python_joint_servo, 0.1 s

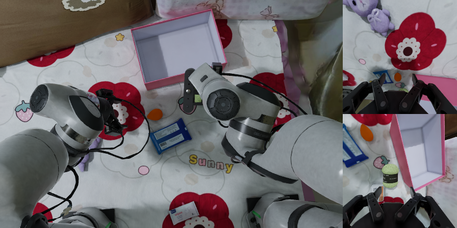R joints -10 -9 33 -158 -46 166 -16, 421 -134 131, 41 -10 -91, 90 -11 42, 89. L joints -8 -7 -7 -161 -60 152 -61, 360 170 80, 6 -42 -91, 98 18 -1, 84. Camera 113 26 1111, 22 -2 -97, -7 -100 0
right.servo_j([-0.177, -0.163, 0.579, -2.765, -0.796, 2.897, -0.275])
right.gripper.move(0.089)
left.servo_j([-0.136, -0.125, -0.117, -2.817, -1.045, 2.646, -1.066])
left.gripper.move(0.084)

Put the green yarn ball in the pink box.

left.servo_j([-0.218, -0.172, -0.188, -2.872, -1.176, 2.724, -1.124])
left.gripper.move(0.090)
